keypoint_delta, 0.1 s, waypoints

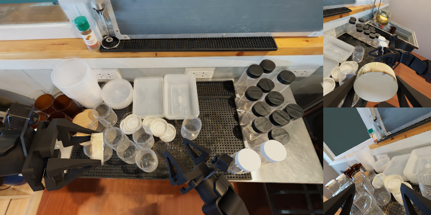R 23 419 93, -60 -2 80, 70 47 54, 71. L -141 299 68, 92 34 18, 29 -31 -91, 60. Camera 576, -4 89 45, 100 4 0

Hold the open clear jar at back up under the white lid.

R517500497514525525548497512 L510480504497503514499516475
